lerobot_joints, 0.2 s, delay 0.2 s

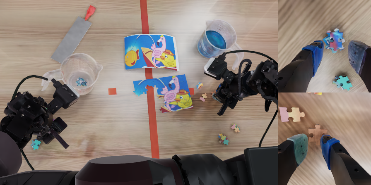R joints 26 37 -52 64 32 26 -36, 275 -179 15, 13 18 -98, 80 -60 0, 13. L joints -21 -57 58 73 -36 -24 28, 201 266 17, 13 -16 -98, -75 -66 0, 26. Camera 2 199 853, 31 -18 -93, -6 -98 17
{"right_j1.pos": 26.2, "right_j2.pos": 36.6, "right_j3.pos": -51.7, "right_j4.pos": 64.2, "right_j5.pos": 32.0, "right_j6.pos": 26.2, "right_j7.pos": -35.5, "right_grip.pos": 15, "left_j1.pos": -20.6, "left_j2.pos": -57.1, "left_j3.pos": 58.3, "left_j4.pos": 73.5, "left_j5.pos": -36.2, "left_j6.pos": -24.2, "left_j7.pos": 28.4, "left_grip.pos": 28}

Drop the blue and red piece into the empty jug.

{"right_j1.pos": 23.9, "right_j2.pos": 40.9, "right_j3.pos": -49.5, "right_j4.pos": 73.6, "right_j5.pos": 36.4, "right_j6.pos": 22.8, "right_j7.pos": -41.6, "right_grip.pos": 29, "left_j1.pos": -20.4, "left_j2.pos": -57.2, "left_j3.pos": 58.3, "left_j4.pos": 74.4, "left_j5.pos": -36.3, "left_j6.pos": -23.2, "left_j7.pos": 28.8, "left_grip.pos": 28}
